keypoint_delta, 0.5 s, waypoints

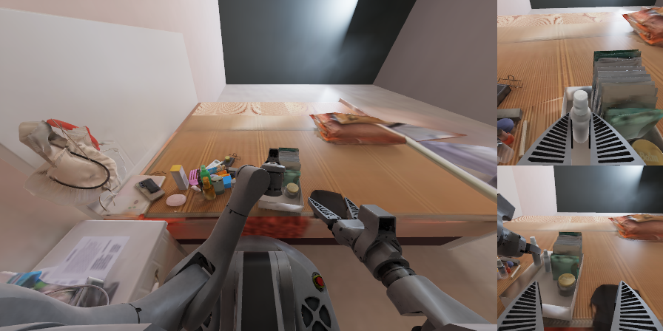R 285 427 290, 0 37 93, 100 -1 0, 119. L 115 494 528, 15 62 77, 98 -1 -18, 26. Base. Camera 643, 0 66 75, 100 0 0

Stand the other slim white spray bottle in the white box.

R500500500505500500496500500 L510556513494498501506498499 B500500500
